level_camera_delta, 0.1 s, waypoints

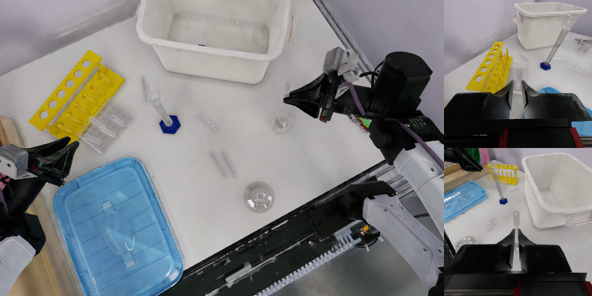R 139 565 233, -93 22 31, 32 2 95, 6. L -353 619 145, 44 10 89, 90 -2 -44, 23. Camera 741, -1 98 21, 100 1 0

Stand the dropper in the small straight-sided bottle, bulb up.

R505543496500497499494 L500499500500500500501
